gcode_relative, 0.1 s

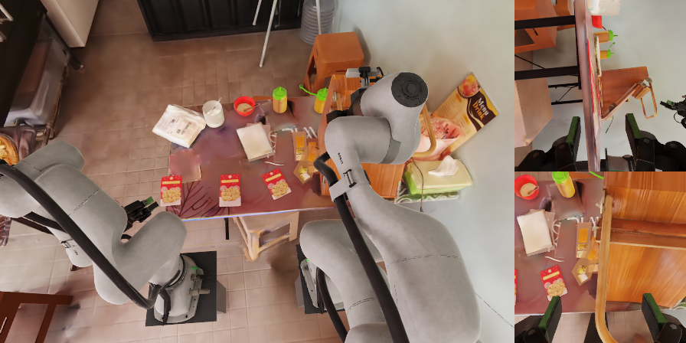R 344 -325 410, 49 1 -87, 1 -100 0, 86. L 294 392 13, 55 -83 1, -3 -1 100, 50. Camera -182 -32 1103, 47 -1 -88, -7 -100 -2

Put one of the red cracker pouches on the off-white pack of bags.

T2 G91 G1 X9.5 Y-0.6 Z-0.1 A-0.1 B0.0 C-5.8 S50.0
